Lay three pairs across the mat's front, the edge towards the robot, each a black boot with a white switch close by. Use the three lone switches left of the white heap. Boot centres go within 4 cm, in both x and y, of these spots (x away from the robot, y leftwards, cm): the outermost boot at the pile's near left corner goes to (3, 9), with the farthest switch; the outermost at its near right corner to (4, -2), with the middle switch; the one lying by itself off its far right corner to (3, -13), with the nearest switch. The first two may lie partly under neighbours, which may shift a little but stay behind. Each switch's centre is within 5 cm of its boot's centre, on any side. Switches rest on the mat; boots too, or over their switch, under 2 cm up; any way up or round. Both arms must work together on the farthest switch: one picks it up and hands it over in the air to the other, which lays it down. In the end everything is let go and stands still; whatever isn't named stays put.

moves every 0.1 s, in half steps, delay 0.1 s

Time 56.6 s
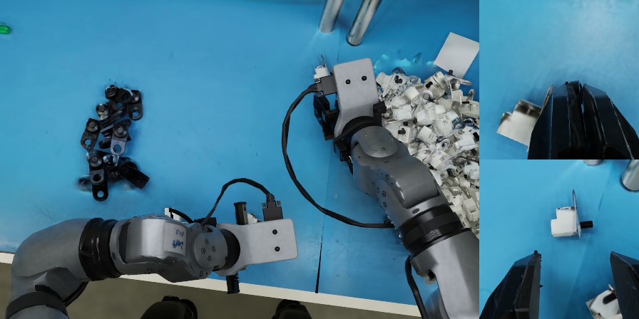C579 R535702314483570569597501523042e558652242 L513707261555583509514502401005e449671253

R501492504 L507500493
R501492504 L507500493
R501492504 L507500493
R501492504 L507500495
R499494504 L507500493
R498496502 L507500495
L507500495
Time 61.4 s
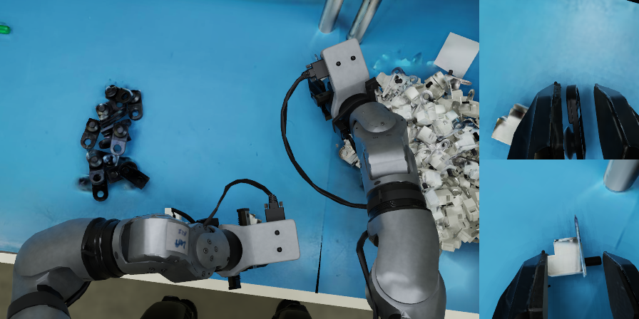C579 R532707323472568568593501538033e543656249 L514707260555583508514501401019e449671253

L505498495
L505498495
L501492496
L499486496
R497492494 L489472495
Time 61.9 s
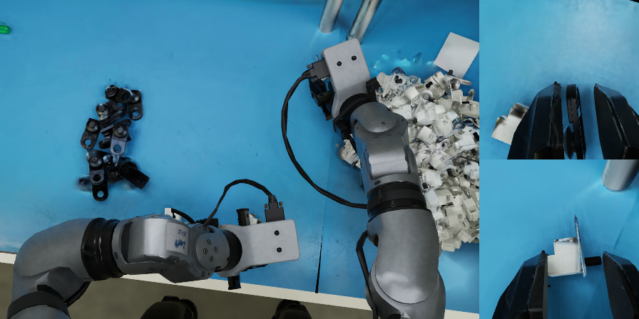C579 R532707323472568568593501538033e545655248 L513706260555583508514500401019e448670254

R497482490 L479458497e477468511
R485470480 L464450505499504492500e451450509
R472462474499498506490 L457448508496508488500
R452454460508484511490 L446452516496514484500
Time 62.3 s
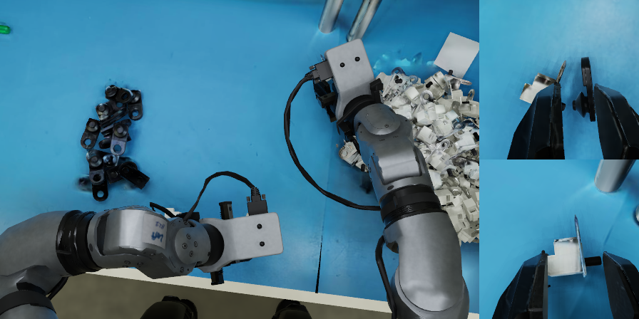C579 R533703320474568569593498538033e551653246 L505700261556583507513499401019e440664253

R437450450514472516490 L440450533501514480500
R426450444521466519490 L434448546505516477500
R419450443523466519490 L435448543505520477500
R427458452521472517490 L443450552505520477500
